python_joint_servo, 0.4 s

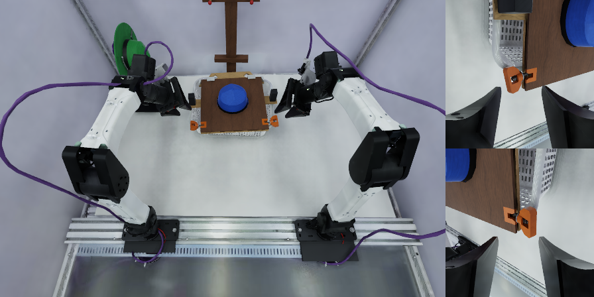R joints 4 101 91 -53 -31 18, 383 -175 184, 34 54 -77, 1 -82 -57, 50. L joints -7 96 90 -50 21 -24, 387 190 204, 48 -41 -78, 6 -87 49, 50. Camera -117 18 842, 47 4 -88, 0 -100 -4
right.servo_j([0.076, 1.766, 1.596, -0.932, -0.540, 0.309])
right.gripper.move(0.050)
left.servo_j([-0.118, 1.678, 1.562, -0.869, 0.366, -0.410])
left.gripper.move(0.050)

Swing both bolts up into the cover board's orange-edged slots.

right.servo_j([0.076, 1.773, 1.600, -0.934, -0.545, 0.313])
left.servo_j([-0.085, 1.697, 1.509, -0.887, 0.513, -0.364])
